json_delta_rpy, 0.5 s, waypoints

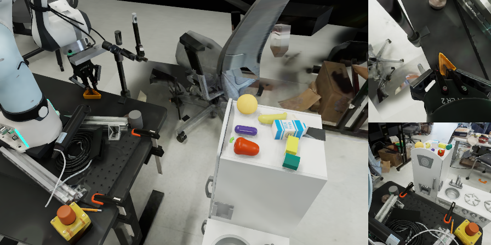R 12 289 11, 27 -12 -95, -40 -92 1, 20. Camera 665 -429 744, -24 66 -72, 94 34 0

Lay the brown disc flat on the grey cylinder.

{"arm": {"position": {"x": 2.0, "y": -11.3, "z": 90.2}, "rotation": {"roll": 1.3, "pitch": -10.6, "yaw": -12.1}, "grip": 0.47}}
